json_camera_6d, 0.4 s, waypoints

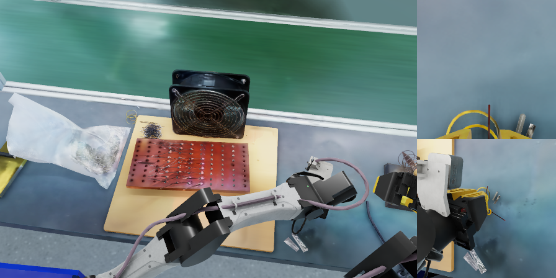R 391 117 810, -39 -2 92, 85 38 37, 94. L 261 147 1021, 21 1 98, 93 32 -21, 13. Camera 968, 0 -55 -84
{"right": {"position": [0.391, 0.117, 0.810], "rotation": [0.358, -0.925, 0.128, 0.848, 0.379, 0.370], "gripper": 0.094}, "left": {"position": [0.261, 0.147, 1.021], "rotation": [0.309, -0.949, -0.062, 0.926, 0.315, -0.205], "gripper": 0.013}}

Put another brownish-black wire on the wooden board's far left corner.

{"right": {"position": [0.391, 0.117, 0.810], "rotation": [0.357, -0.926, 0.126, 0.849, 0.378, 0.370], "gripper": 0.094}, "left": {"position": [0.260, 0.163, 1.042], "rotation": [0.336, -0.941, -0.035, 0.922, 0.336, -0.193], "gripper": 0.012}}
